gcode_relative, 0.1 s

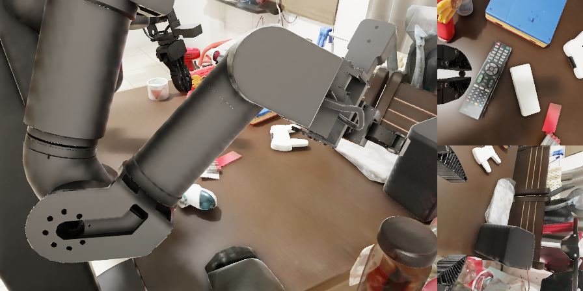R 374 -329 273, 78 23 -58, 26 -96 -3, 105. L 310 301 130, 20 -20 -96, -87 -49 -8, 10. Camera -109 -639 598, 41 71 -56, 86 -50 -1

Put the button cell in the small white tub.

T2 G91 G1 X-3.2 Y12.5 Z0.0 A-0.9 B-0.2 C1.7 S0.0
